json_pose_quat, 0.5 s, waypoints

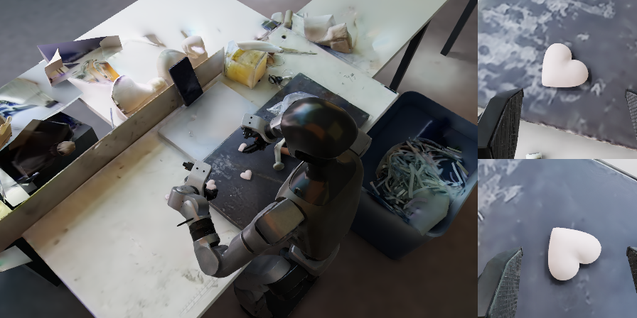R 294 -97 58, 56 33 -76, 49 -87 -2, 54. L 273 97 69, 16 -64 -75, -96 -27 3, 55. Camera -170 455 1132, 35 -39 -85, -74 -67 0
{"right": {"position": [0.294, -0.097, 0.058], "rotation": [0.097, -0.909, -0.234, -0.332], "gripper": 0.054}, "left": {"position": [0.273, 0.097, 0.069], "rotation": [0.225, 0.750, -0.559, 0.272], "gripper": 0.055}}

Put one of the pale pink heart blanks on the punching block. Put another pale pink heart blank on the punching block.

{"right": {"position": [0.296, -0.092, 0.062], "rotation": [0.097, -0.904, -0.242, -0.339]}, "left": {"position": [0.276, 0.097, 0.073], "rotation": [0.221, 0.746, -0.563, 0.279]}}
